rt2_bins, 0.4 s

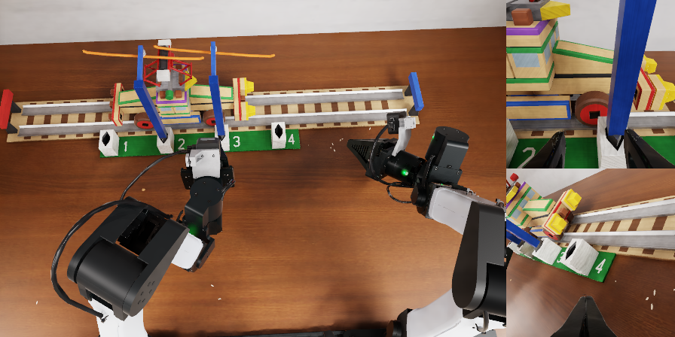R 393 -199 105, 60 73 -32, 45 -64 -62, 0. L 410 101 96, 98 -1 -18, 0 -100 3, 39. Camera 29 22 899, 37 -1 -93, -4 -100 0

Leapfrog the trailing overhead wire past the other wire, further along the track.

0 128 128 128 128 128 128 255 130 172 130 128 126 129 147
